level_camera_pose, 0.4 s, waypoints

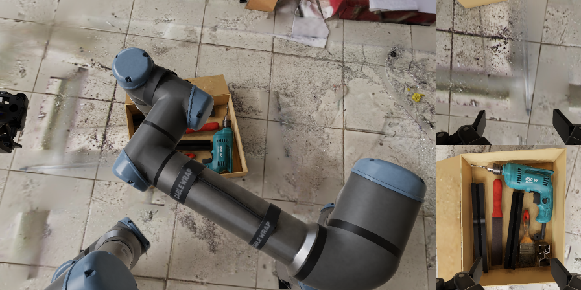R -100 805 276, 9 100 1, 11 0 -99, 88. L -492 807 242, 0 100 0, 1 0 -100, 87. Camera 1069, 6 97 25, 100 -6 0
R475701319509600501511500401088 L377702311500600500501500400087

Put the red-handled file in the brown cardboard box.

R474699318509600501512500401087 L377702311500600500501500400088
